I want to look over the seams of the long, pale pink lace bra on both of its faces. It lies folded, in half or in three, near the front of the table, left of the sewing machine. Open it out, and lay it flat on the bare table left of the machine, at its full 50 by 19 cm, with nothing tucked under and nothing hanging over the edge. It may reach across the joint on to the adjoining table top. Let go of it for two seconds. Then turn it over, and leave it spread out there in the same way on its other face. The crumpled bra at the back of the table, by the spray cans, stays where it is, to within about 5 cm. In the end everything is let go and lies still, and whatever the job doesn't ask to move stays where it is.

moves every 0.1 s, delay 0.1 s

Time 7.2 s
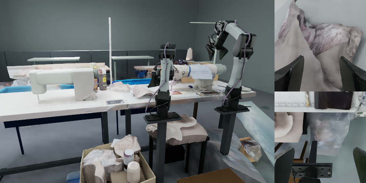C516 R649532579489588547596497527087 L525588586419532549555514582052

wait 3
L498503497495501503500
L497505494490501506500
L497511494491501506500
L497514495492501505500
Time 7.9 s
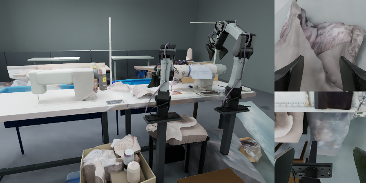C516 R649532579489588547596497527087 L524589586418532548555518582052

L498514496495501503500
L499509497497501502500
L499509498
L499510498
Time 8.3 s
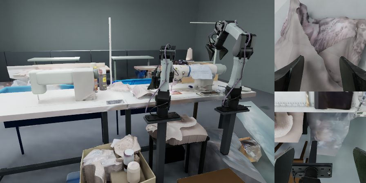C516 R649532579489588547596497527087 L524593585418533546555523581052

L499512498
L498513497
L498513496
L498512495
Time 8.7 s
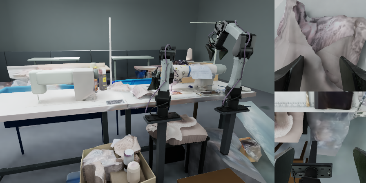C516 R649532579489588547596497527087 L524595586418532547555523581052

L498510495
L498508495
L498507494498500502460
L498507494498500502460
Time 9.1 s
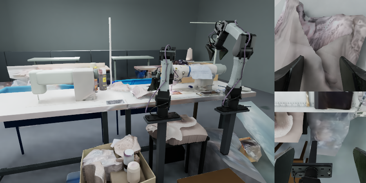C516 R649532579489588547596497527087 L524596586418532547554522581045

L498507494498501501463
L499506495498501501486
L499504496498501501491
L500502498499501501491
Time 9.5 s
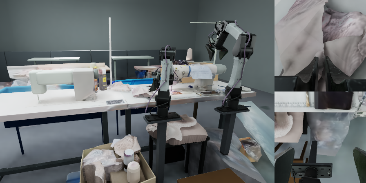C516 R649532579489588547596497527087 L524597585417532546554523581009

L500502498499500500491
L500501499
hold
hold
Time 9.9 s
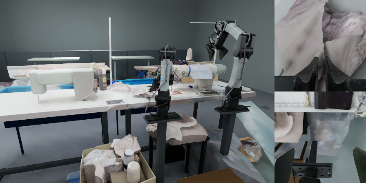C516 R649532579489588547596497527087 L524597585417531547554524580009

hold
L499490496500502492491
L498479494500504485491
L498467493502507477491
L498458493504507472491
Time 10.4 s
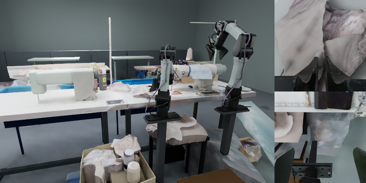C516 R649532579489588547596497527087 L524596583420537548557524578009

L498457493505507470491
L501462493504508470491
L504464494503510469491
L506460496504510468491
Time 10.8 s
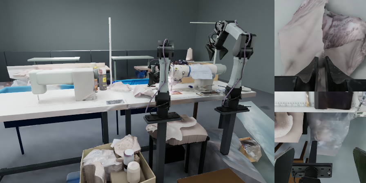C516 R649532579489588547596497527087 L521585580433554551564507576009

L507451501507508468491
L508445503510507468491
L509441504512504468491
L508439503513503468491
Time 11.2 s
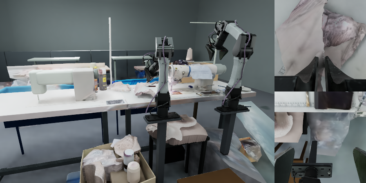C516 R649532579489588547596497527087 L519575579452568555566488574009

L509436503514501469491
L509435502515501469491
L509432502516500469491
L509430501516500468491
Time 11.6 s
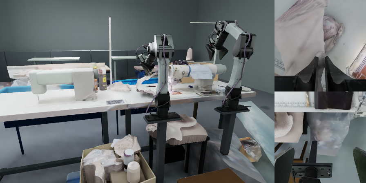C516 R649532579489588547596497527087 L517562580468574559558466574009

L512428503516500469491
L516428504516501469491
L524431507516498470491
L529436510514495470491
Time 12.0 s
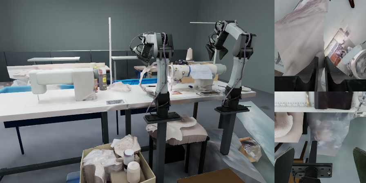C516 R649532579489588547596497527087 L517544581484572567543444571009

L534440514513493470491
L536439517513491470491
L539437518513491471491
L541434518514490471491
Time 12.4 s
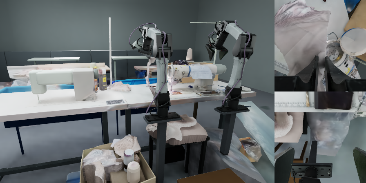C516 R649532579489588547596497527087 L523529585493568573521430568009

L539433517514489471491
L537434515514489471491
L535434515513488471491
L533435515512487472491
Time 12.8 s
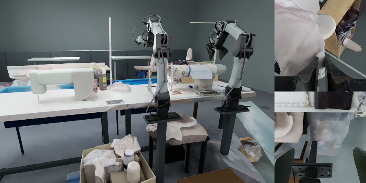C516 R649532579489588547596497527087 L535512591500561580497420561009

L522452509509491479491
L511472502506493486491
L501488496502496491491
L499487497504497495491
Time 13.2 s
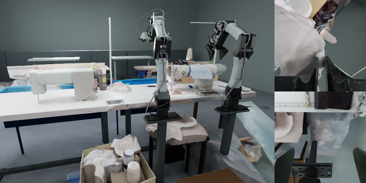C516 R649532579489588547596497527087 L542501595503556583478419555009

L500485497505499496491
L500484498505499497491
L501482497506500498491
L501482497506501498491
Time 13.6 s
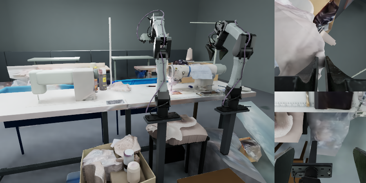C516 R649532579489588547596497527087 L541502595503557582474421556009

L501483497506501499491
L502483497506501500491
L502484497506501500491
L502486497505501500491
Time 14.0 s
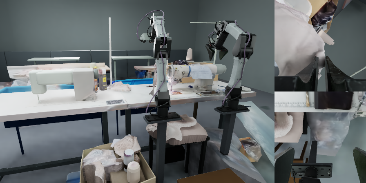C516 R649532579489588547596497527087 L541501595502556583474420554009

L502490497503501500491
L502497499
L502502501
L501506502
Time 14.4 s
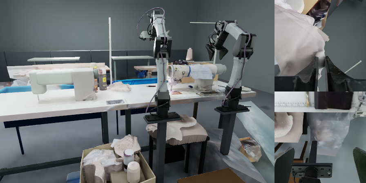C516 R649532579489588547596497527087 L542497594502551586474418550009

L501506502
L500506502
L500506502
L500506502
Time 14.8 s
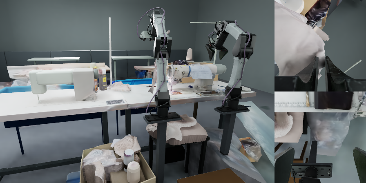C516 R649532579489588547596497527087 L542496594503551586474418550009

L500506502
L500506502
L500507502
L500508503
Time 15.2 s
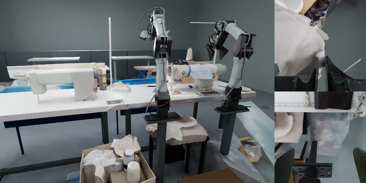C516 R649532579489588547596497527087 L542496594503551586474417550009

L500508502
L500507502
L500504500
L499502500
